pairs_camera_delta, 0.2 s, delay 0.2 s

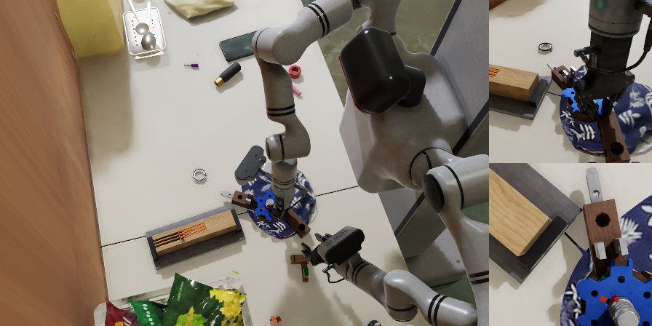R 99 126 1439, 5 50 86, 49 -77 42, 20. L 165 193 1340, -41 -20 89, 82 -52 26, 37. Camera 1385, 0 -45 -89

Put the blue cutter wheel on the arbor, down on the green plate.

R: position x=+3 y=-6 z=+4 rotation rx=+0.6 ry=-1.9 rz=-4.3 grip=-20 | L: position x=+0 y=+0 z=+0 rotation rx=+0.1 ry=+0.0 rz=+0.0 grip=+2
